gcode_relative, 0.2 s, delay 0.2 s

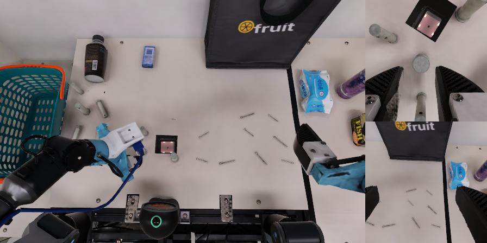R 199 -282 332, 77 2 -64, 4 -100 2, 96. L 205 127 56, 17 -31 -94, -86 -51 1, 38. Camera 107 -24 691, 29 1 -96, 1 -100 -1

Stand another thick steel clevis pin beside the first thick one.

T2 G91 G1 X2.3 Y-3.9 Z-2.0 A0.0 B0.0 C0.0 S38.6
